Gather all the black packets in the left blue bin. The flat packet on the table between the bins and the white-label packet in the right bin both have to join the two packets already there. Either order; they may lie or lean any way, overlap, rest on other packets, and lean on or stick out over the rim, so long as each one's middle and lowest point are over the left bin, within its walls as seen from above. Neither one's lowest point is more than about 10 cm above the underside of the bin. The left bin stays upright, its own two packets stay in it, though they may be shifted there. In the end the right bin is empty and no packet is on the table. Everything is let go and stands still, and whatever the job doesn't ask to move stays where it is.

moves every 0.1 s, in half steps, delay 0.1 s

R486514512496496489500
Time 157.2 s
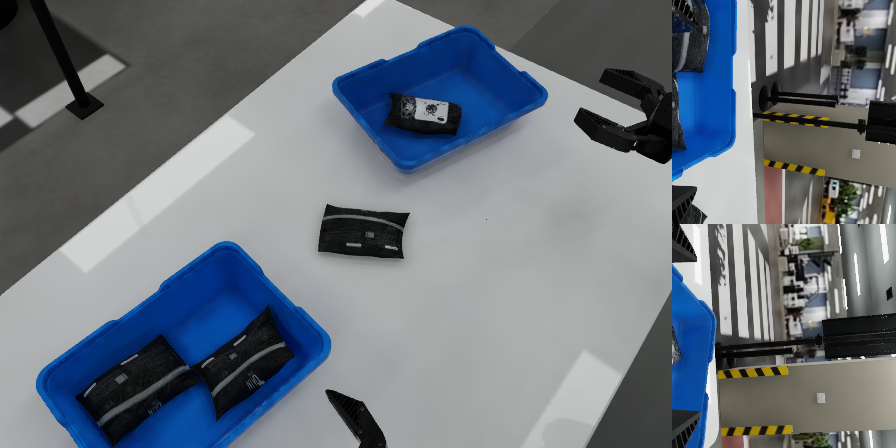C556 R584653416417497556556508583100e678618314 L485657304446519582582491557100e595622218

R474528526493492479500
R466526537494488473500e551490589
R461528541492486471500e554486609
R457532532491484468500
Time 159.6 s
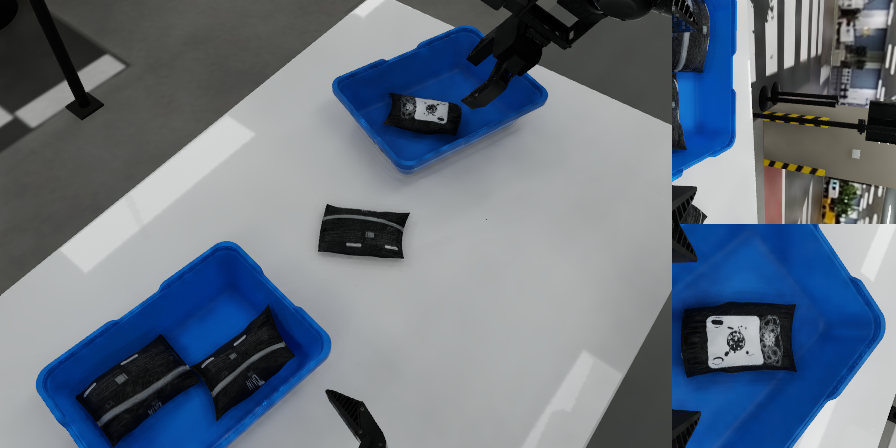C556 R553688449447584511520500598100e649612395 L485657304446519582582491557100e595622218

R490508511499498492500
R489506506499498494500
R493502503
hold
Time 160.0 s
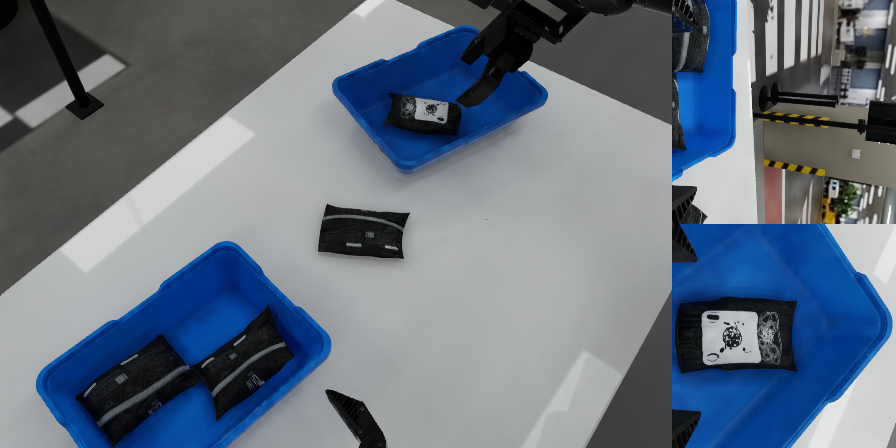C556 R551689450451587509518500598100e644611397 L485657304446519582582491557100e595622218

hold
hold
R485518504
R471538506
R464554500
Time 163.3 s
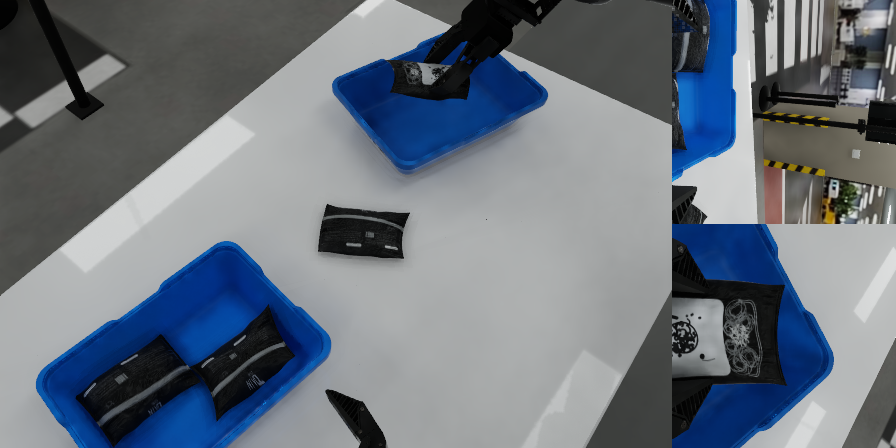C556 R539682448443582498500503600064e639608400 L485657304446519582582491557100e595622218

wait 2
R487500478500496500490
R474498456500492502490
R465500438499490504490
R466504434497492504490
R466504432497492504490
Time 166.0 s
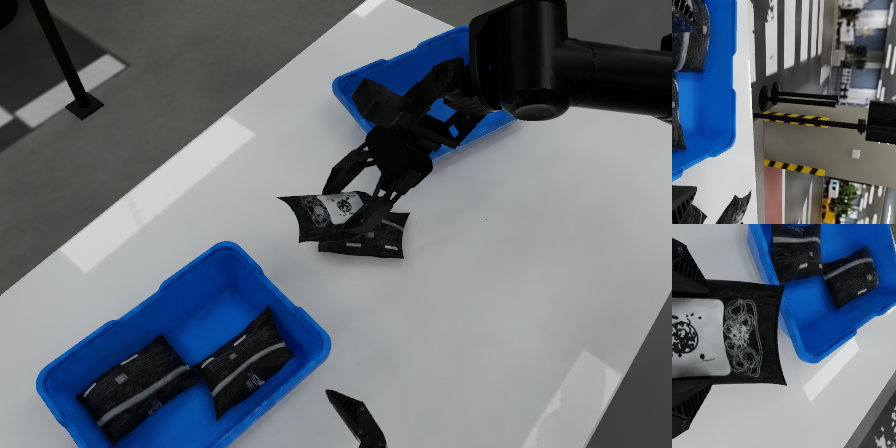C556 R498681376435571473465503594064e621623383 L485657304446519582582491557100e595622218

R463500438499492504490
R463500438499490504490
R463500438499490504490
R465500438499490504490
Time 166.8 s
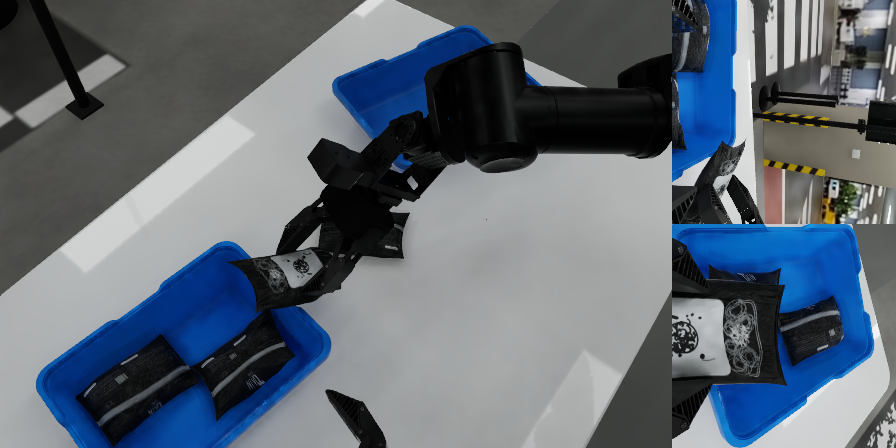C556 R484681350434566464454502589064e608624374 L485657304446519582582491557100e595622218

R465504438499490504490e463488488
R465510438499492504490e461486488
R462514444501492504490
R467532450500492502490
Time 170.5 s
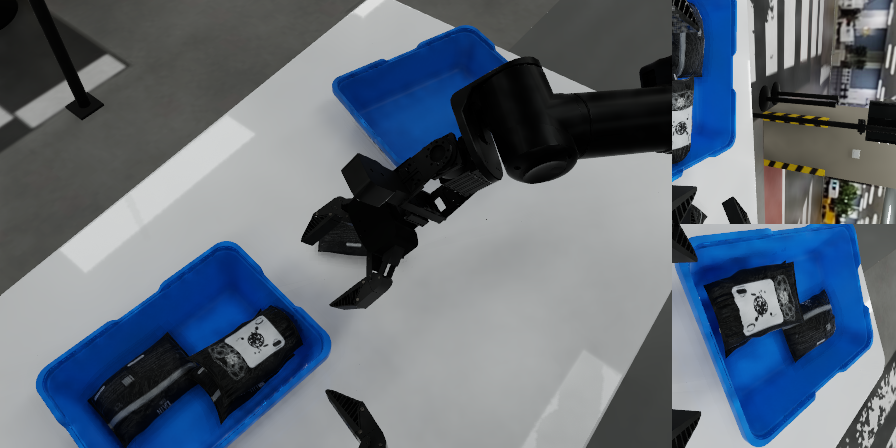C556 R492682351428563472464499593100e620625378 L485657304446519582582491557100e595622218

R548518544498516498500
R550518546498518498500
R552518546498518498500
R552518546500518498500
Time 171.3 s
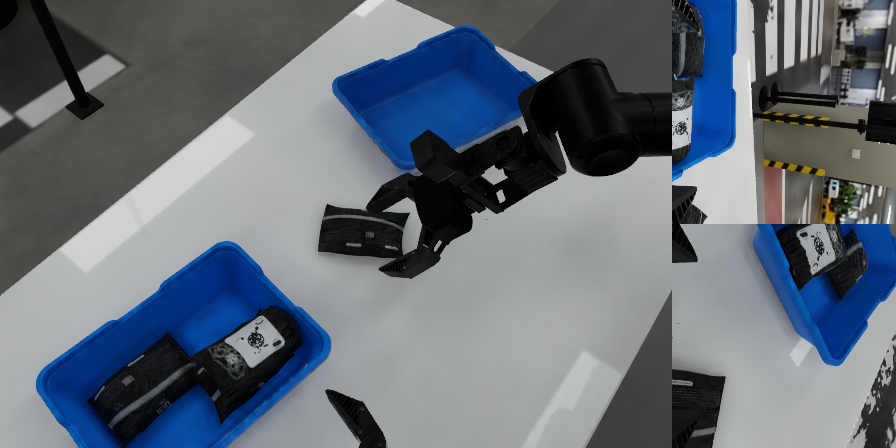C556 R511689370424564490487500599100e641627377 L485657304446519582582491557100e595622218

R550518544500518500500
R531510525500510500500
R529512525500510498500
R528508527498510500500
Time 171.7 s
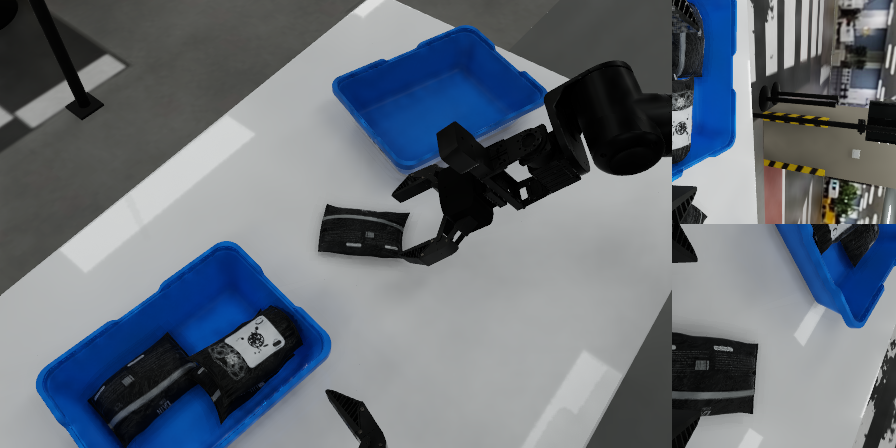C556 R519691378423564498497500600100e649627376 L485657304446519582582491557100e595622218

R534514529498510498500
R520508517500506498500
R514506512500506500500
R516506515500506500500
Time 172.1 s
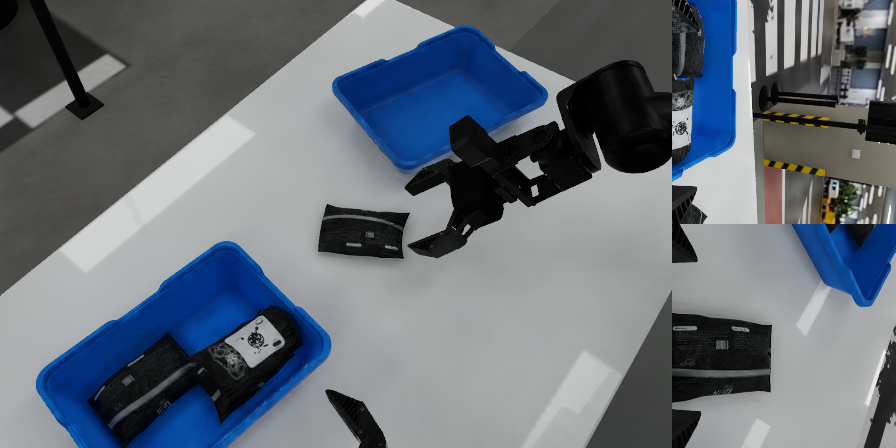C556 R523693382424564502503500600100e653626375 L485657304446519582582491557100e595622218

R518508515
R514506512500504500500
R515506510500506500500
R515506508
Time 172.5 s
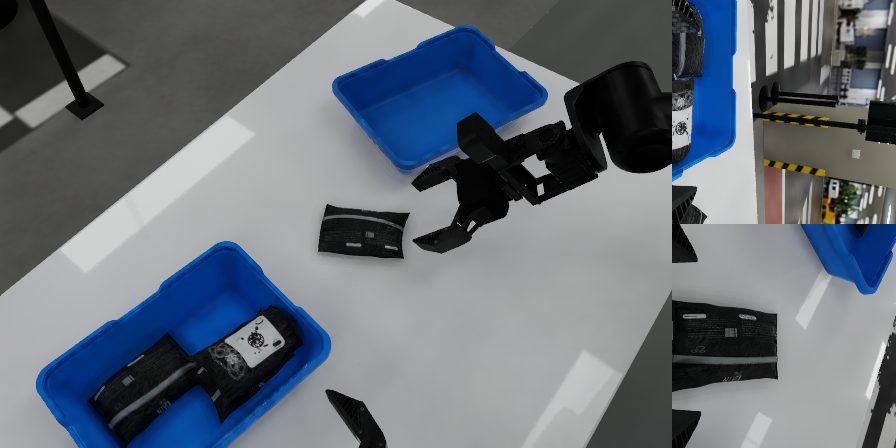C556 R526693385424564505506500600100e655626375 L485657304446519582582491557100e595622218

R513504510498504500500
R511504510
R507504505
R504504501
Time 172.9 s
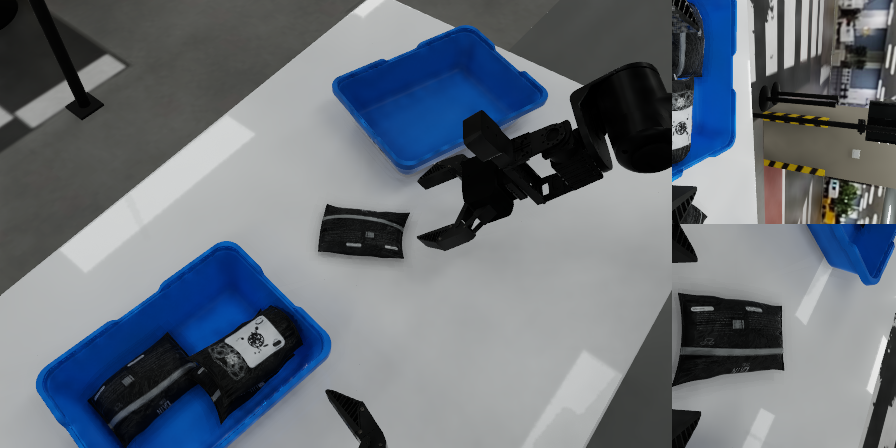C556 R527694386424564506509500600100e657626374 L485657304446519582582491557100e595622218

R504504501
R504504501
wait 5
R482514501
R461528502
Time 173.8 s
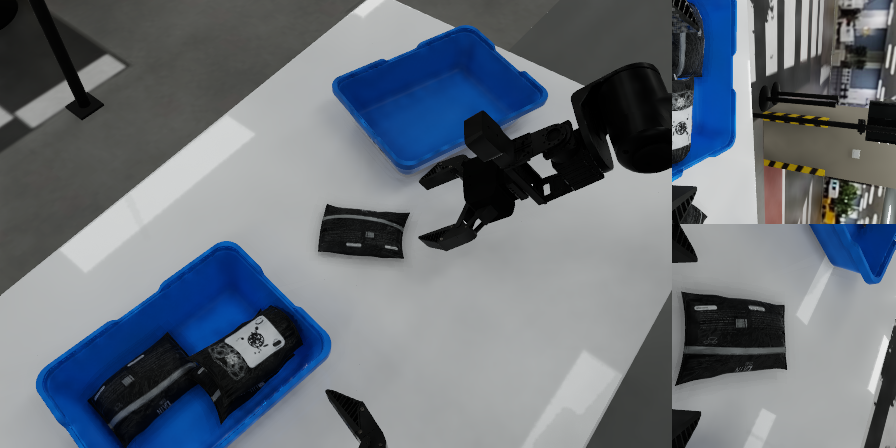C556 R528695387424565507509500600100e656626374 L485657304446519582582491557100e595622218

R445536500
R443538503
R449538504
R453536503
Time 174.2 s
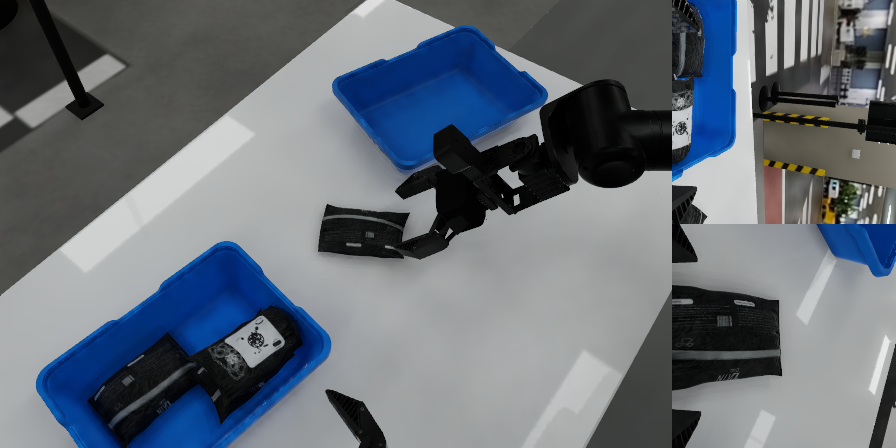C556 R518702387424564506509501600100e646629372 L485657304446519582582491557100e595622218

R461530502
R467522501
R482510501502500500460
R492500499502500500460
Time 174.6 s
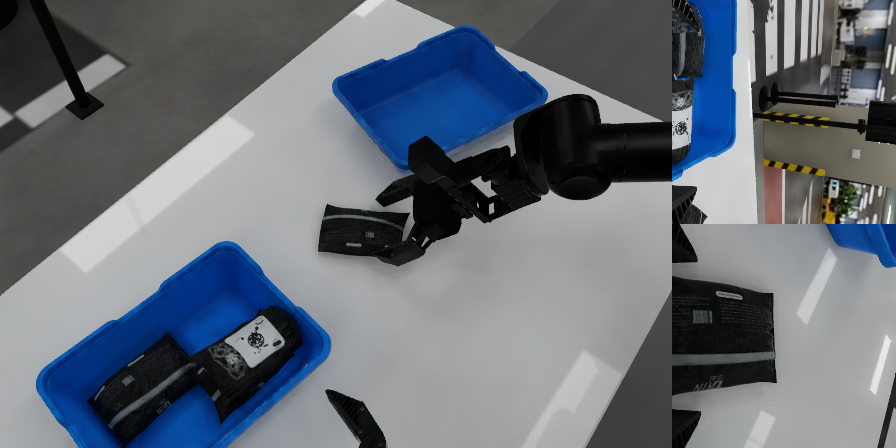C556 R512708388424565507509500600098e638631371 L485657304446519582582491557100e595622218

R496498497500500500460
R496498497500500500460
R498500498500500500460
R498500498500500500460
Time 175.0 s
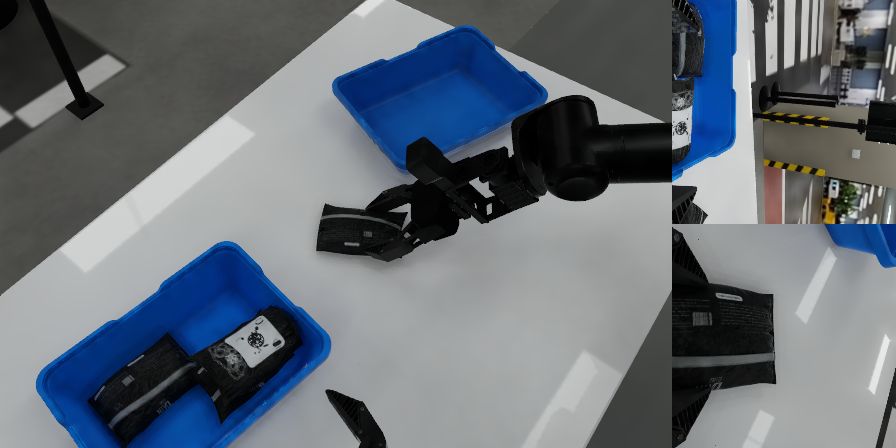C556 R511708388424564507509500600074e637631371 L485657304446519582582491557100e595622218

R498500498500500500460
R498474500500496500490
R500448500500492500490
R494410501501488504490
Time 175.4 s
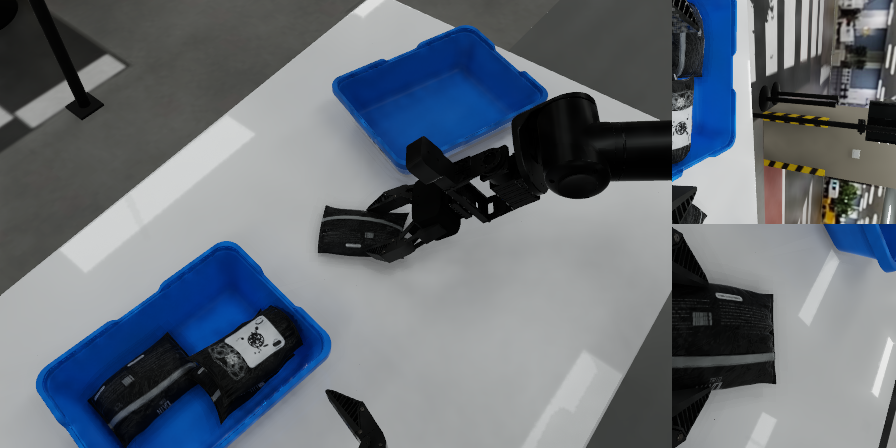C556 R512706387425565505507501600074e638630372 L485657304446519582582491557100e595622218

R490388498501486506490
R490388486499478508490
R489398476499472508490
R494442487501482506490
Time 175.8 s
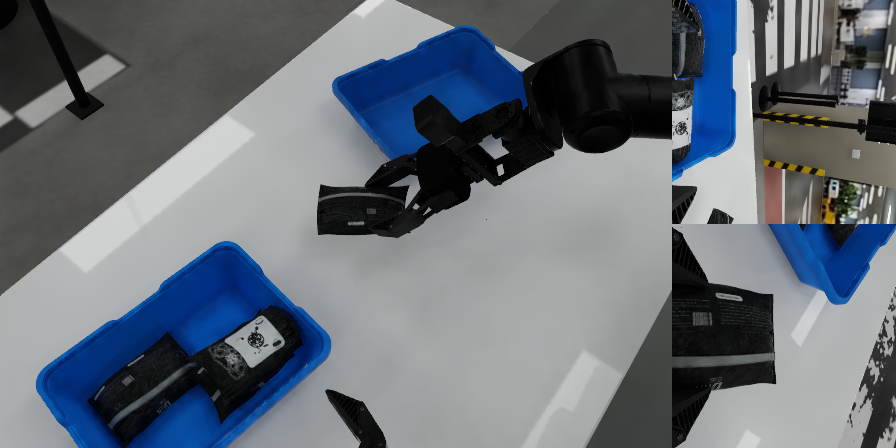C556 R511687385423563494494502600074e642626379 L485657304446519582582491557100e595622218

R495476495501494504490
R501498496e501504492
hold
R498494498
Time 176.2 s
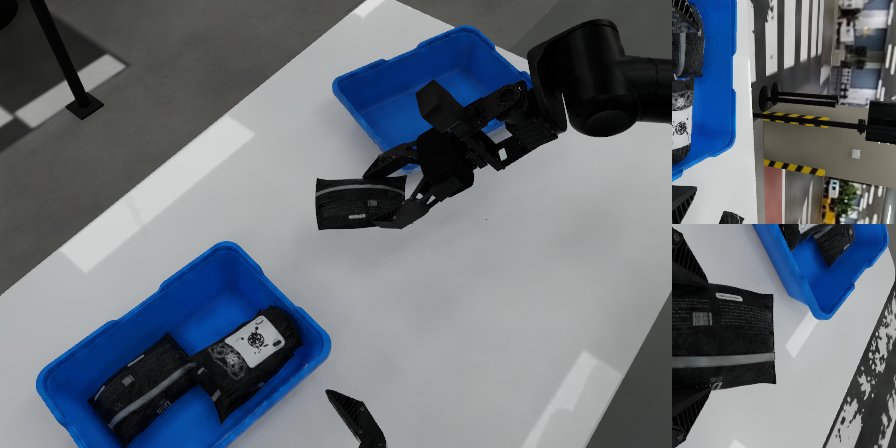C556 R511683384422562491489501599074e642624382 L485657304446519582582491557100e595622218

R498494500
R498496502
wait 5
R485496479500496502490
R472494461500490502490
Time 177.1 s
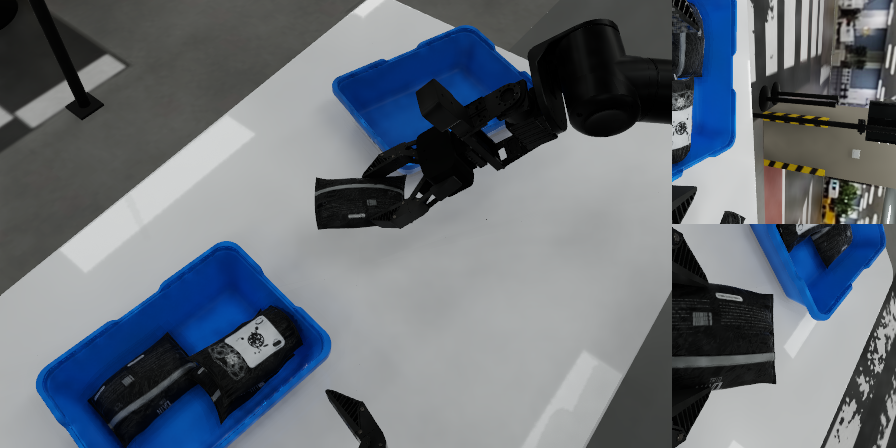C556 R510682383422562490489501599074e642625381 L485657304446519582582491557100e595622218

R464494446500486502490
R463494448500486502490
R462494444500486502490
R460494445500486502490
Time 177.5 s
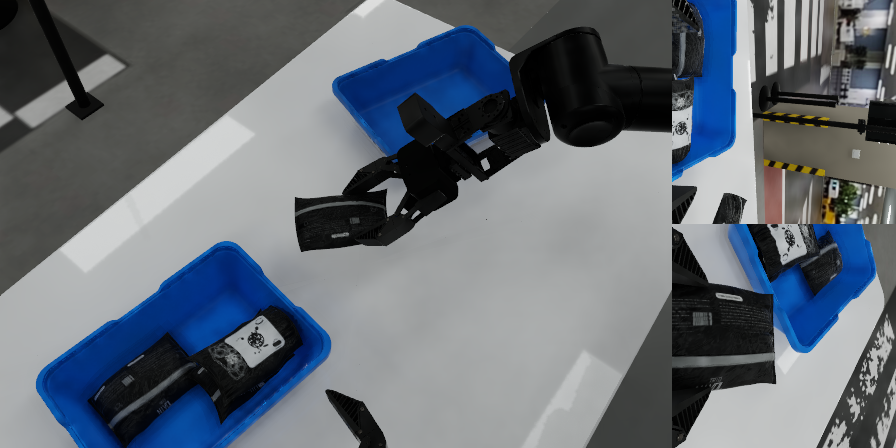C556 R503680373422560483479501598074e636625381 L485657304446519582582491557100e595622218

R460494443500486502490
R462494446500486502490
R462494446500486502490
R460494447500486502490
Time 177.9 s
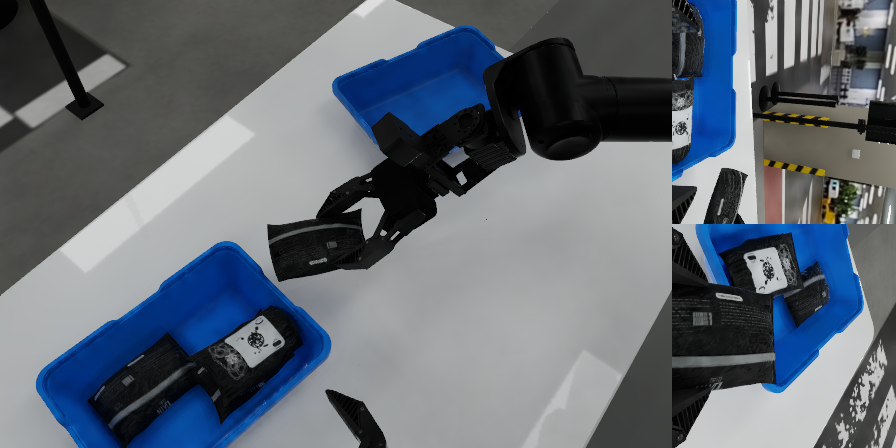C556 R495678362423559475470501595074e627626380 L485657304446519582582491557100e595622218

R460494445500486502490
R462494446500486502490
R462494446500486502490
R461496448500488502490
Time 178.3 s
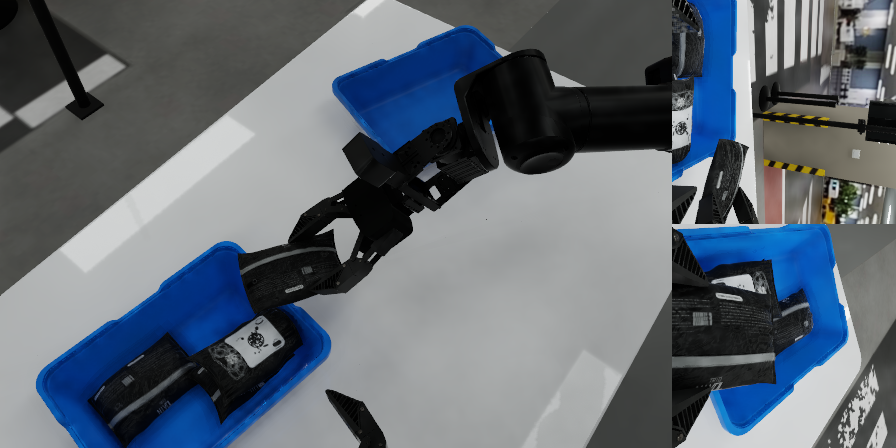C556 R487677350425557467460501592074e618625378 L485657304446519582582491557100e595622218

R461498448500488500490
R462500446500486500490
R460504447500486502490
R459512449500486502490
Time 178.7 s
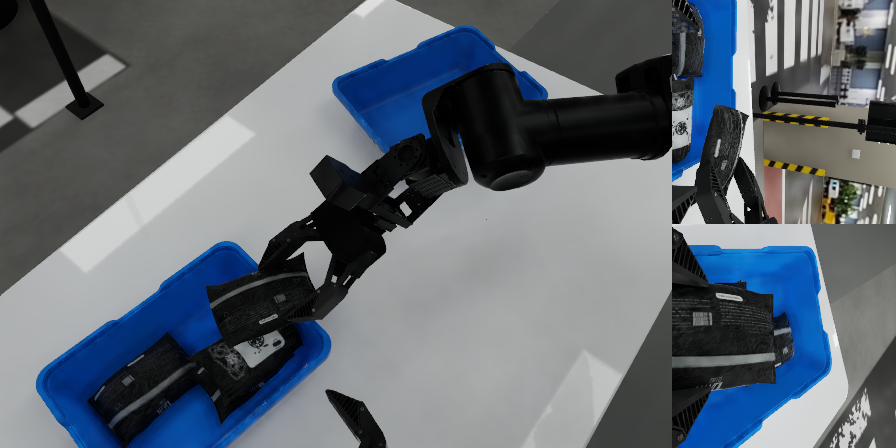C556 R478675339427555459452501587074e609624374 L485657304446519582582491557100e595622218

R468534461502490500490
R472548473502492500490
R484552485
R489546494
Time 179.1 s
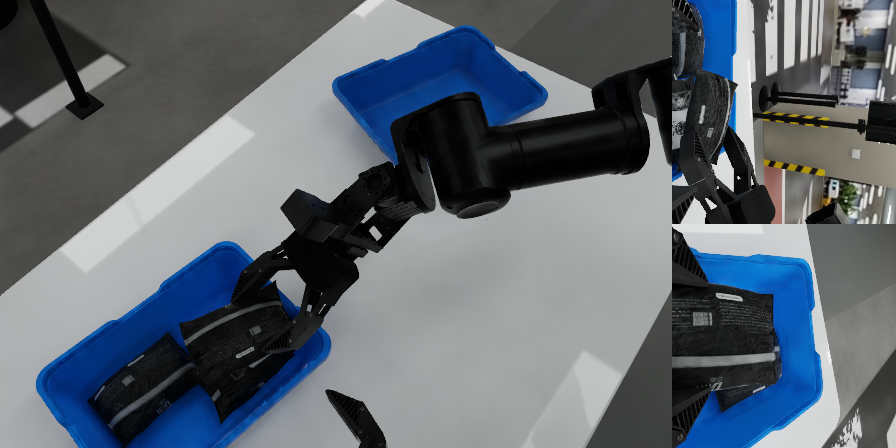C556 R471681331430554454445500584074e600622369 L485657304446519582582491557100e595622218

R496526497500500498526e486490502
R500512498500500498526e492490511
R501504508502500500524
R503506507500500500513
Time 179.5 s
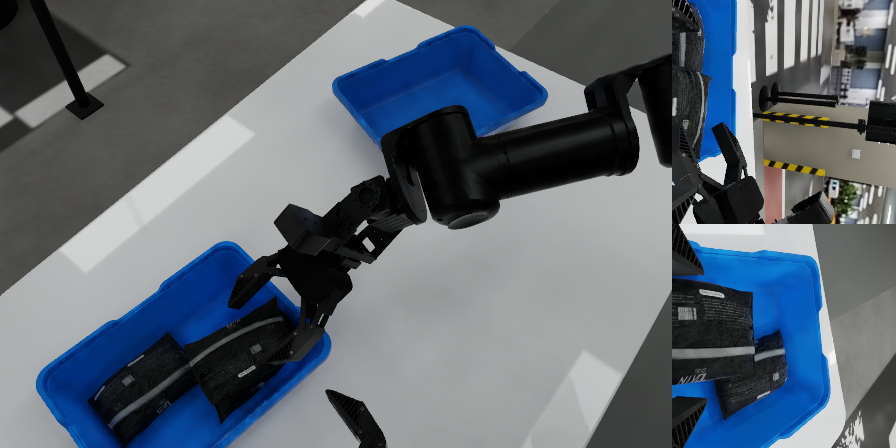C556 R470684330430554454445500583092e597621368 L485657304446519582582491557100e595622218

R505508505
R504508503
R504506503
R502504502
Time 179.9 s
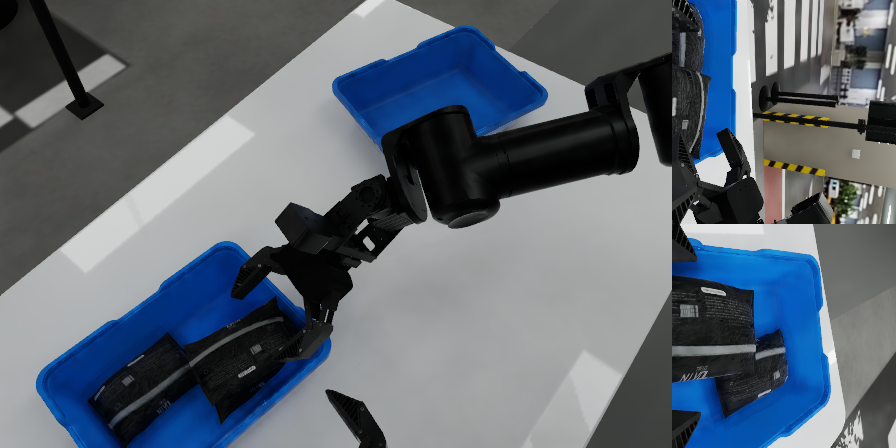C556 R470685331430554454445500583100e598621369 L485657304446519582582491557100e595622218

R513476508
R522450514
R527418520
R533402521
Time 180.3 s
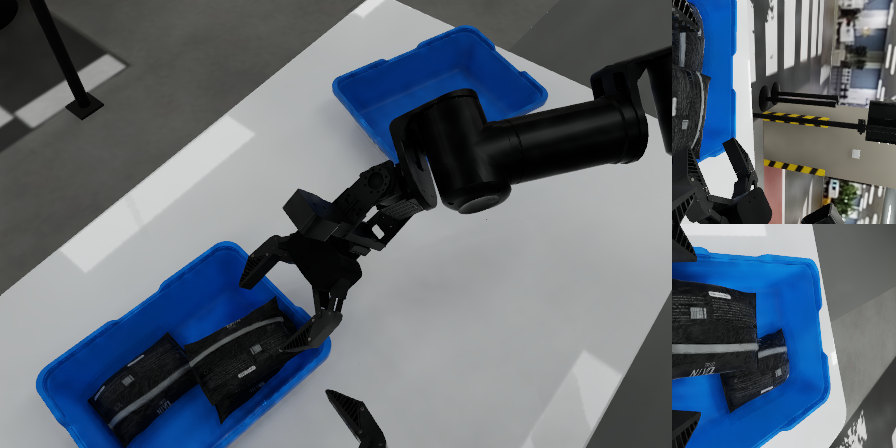C556 R474679333431555454445501584100e601621373 L485657304446519582582491557100e595622218

R533400523
R531402523
R516438515
R501472506
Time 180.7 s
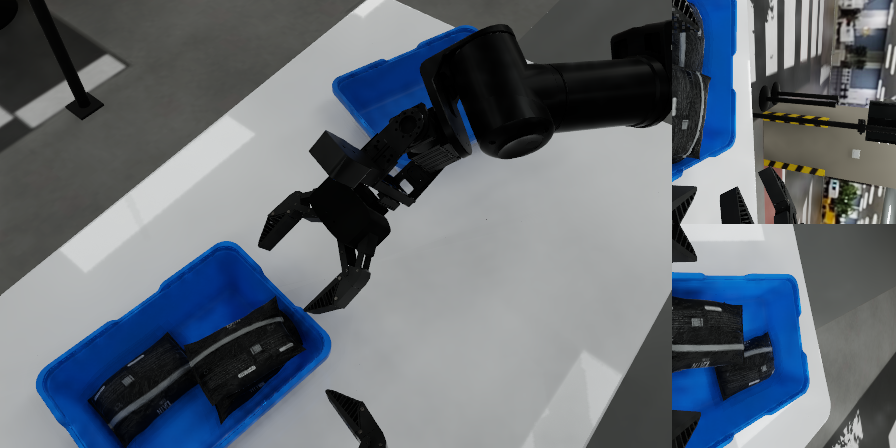C556 R481662337431555453445501583100e608619382 L485657304446519582582491557100e595622218

hold
hold
hold
hold
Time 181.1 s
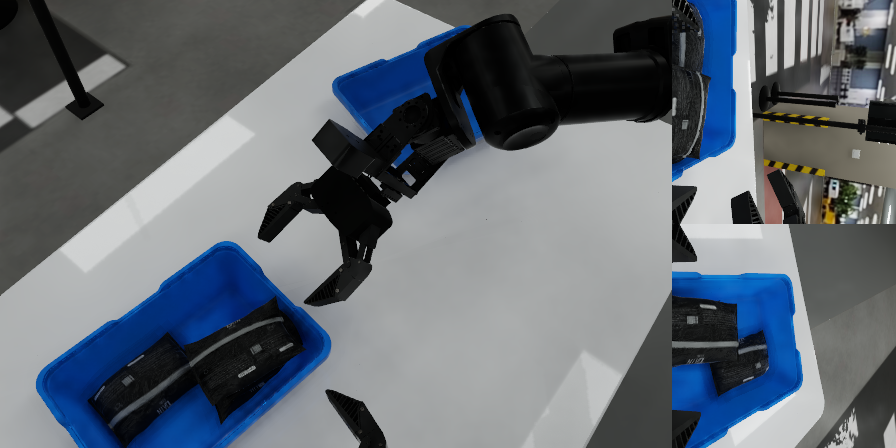C556 R481660337430554454445500583100e608619383 L485657304446519582582491557100e595622218

hold
hold
hold
hold
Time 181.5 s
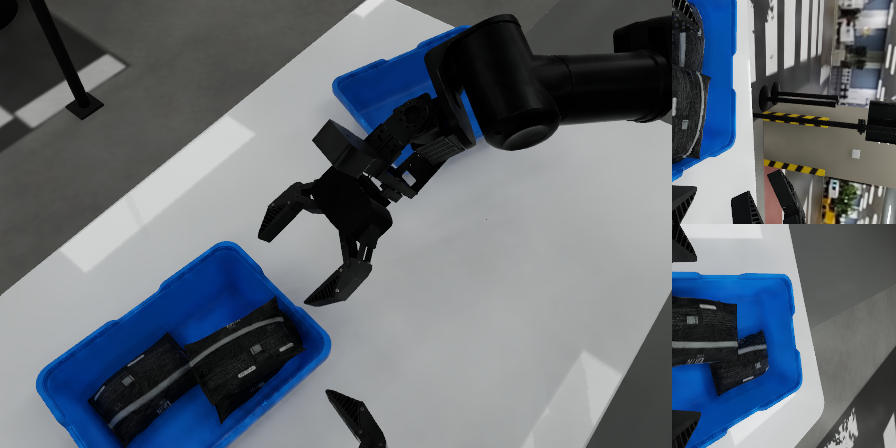C556 R481660337430554454445500583100e608619383 L485657304446519582582491557100e595622218

hold
hold
hold
hold
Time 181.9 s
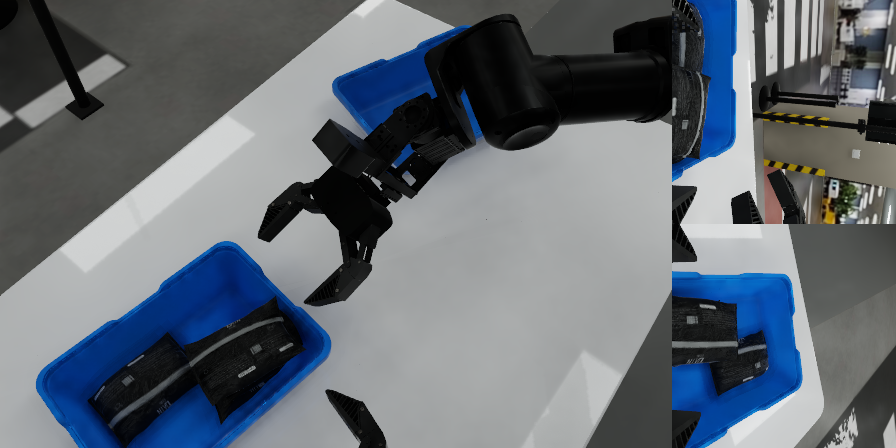C556 R481660337430554454445500583100e608619383 L485657304446519582582491557100e595622218

hold
hold
hold
hold
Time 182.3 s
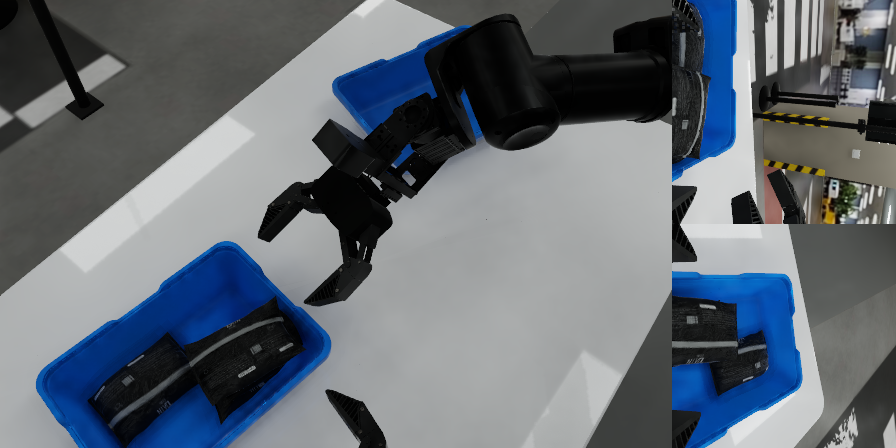C556 R481660337430554454445500583100e608619383 L485657304446519582582491557100e595622218

done
